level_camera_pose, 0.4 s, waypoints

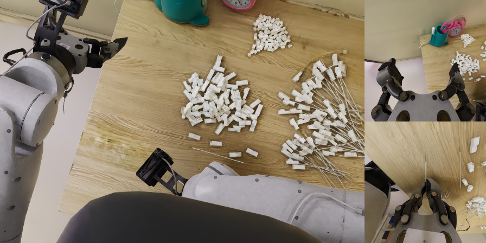R 26 998 27, -9 99 6, 62 1 78, 0. L -162 798 318, 30 59 75, 92 2 -38, 121. Camera 1041, 0 98 18, 100 0 0
R507750257491599506562501578000 L460700329530559575592502462121

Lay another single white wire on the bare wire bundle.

R529748250491599504540500591000
